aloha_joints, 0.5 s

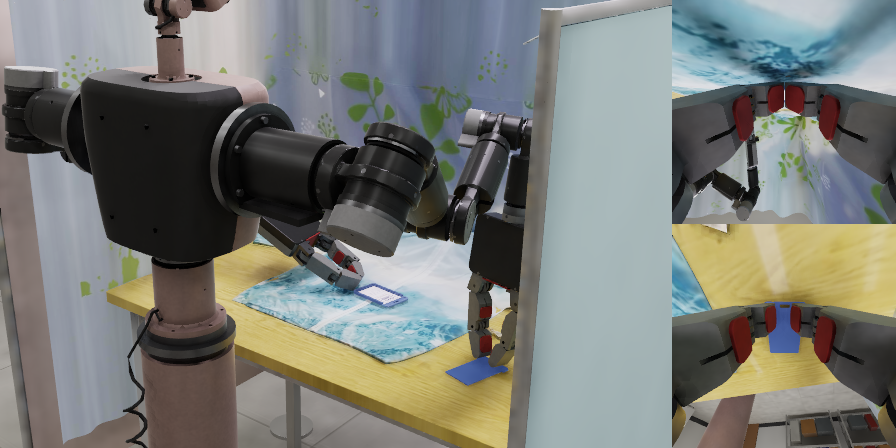R joints -39 106 -96 63 0 -123 -148, 411 -355 15, -14 4 -99, -29 -96 0, 27. L joints 7 98 -116 8 -36 64 -90, 535 37 19, 15 -85 -50, 98 18 -1, 3. Camera -843 -989 752, 74 59 -33, 62 -78 0
[0.123, 1.705, -2.031, 0.138, -0.621, 1.121, -1.572, 0.03, -0.678, 1.854, -1.679, 1.105, -0.007, -2.152, -2.577, 0.25]

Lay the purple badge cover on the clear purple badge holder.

[0.123, 1.705, -2.031, 0.138, -0.621, 1.121, -1.572, 0.03, -0.699, 1.843, -1.713, 1.133, 0.023, -2.155, -2.547, 0.25]
